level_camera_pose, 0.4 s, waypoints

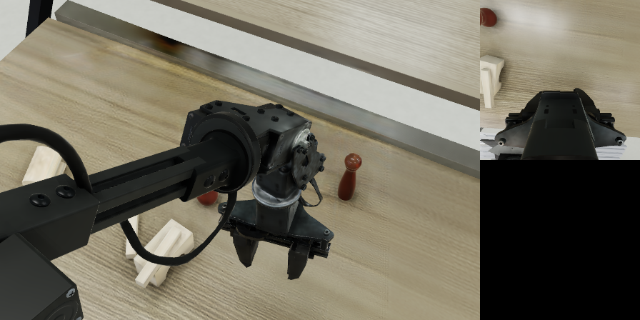R 29 504 269, 1 99 -11, 95 -4 -32, 33. Camera 593, 0 80 60, 100 0 0
R507626317501599489595496468033

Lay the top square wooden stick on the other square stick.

R482630324499600497589499454032
